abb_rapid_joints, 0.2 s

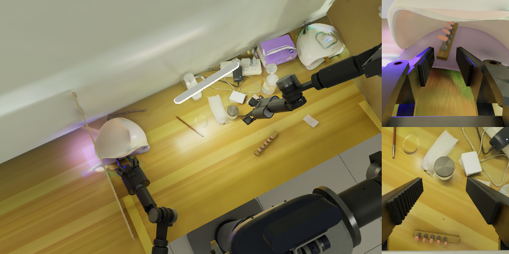R joints 30 87 -54 -102 84 25 73, 468 -201 125, 37 20 -91, 48 -88 0, 64. L joints 92 90 -60 -96 50 48 -55, 541 344 26, 89 13 -43, 14 -99 -1, 34. Camera 133 202 1429, 27 -12 -95, -43 -90 -1
T_ROB_R: MoveAbsJ [30.5,87.0,-53.9,-102.3,84.3,24.8,72.8], vmax, fine, tool0;
T_ROB_R: g_MoveTo 64.0;
T_ROB_L: MoveAbsJ [91.8,90.4,-59.9,-96.2,49.7,47.6,-55.2], vmax, fine, tool0;
T_ROB_L: g_MoveTo 34.4;

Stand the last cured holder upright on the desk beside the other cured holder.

T_ROB_R: MoveAbsJ [30.0,87.2,-53.7,-102.5,82.5,25.1,74.9], vmax, fine, tool0;
T_ROB_R: g_MoveTo 65.8;
T_ROB_L: MoveAbsJ [90.8,90.2,-60.1,-95.3,48.9,47.2,-55.2], vmax, fine, tool0;
T_ROB_L: g_MoveTo 35.6;
